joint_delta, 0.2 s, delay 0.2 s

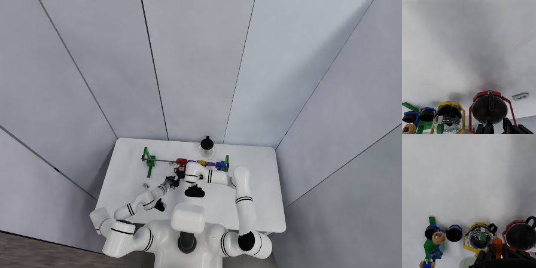R joints 86 103 -137 -78 59 88 -93, 375 -13 198, 34 -5 -94, 2 100 -5, 15. L joints -14 -96 135 109 -4 -51 137, 385 114 125, 64 -29 -71, 42 91 1, 17. Camera -103 -35 1409, 54 1 -84, 6 -100 3

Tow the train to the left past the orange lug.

R456477496397476499558485 L403629463575328481535511
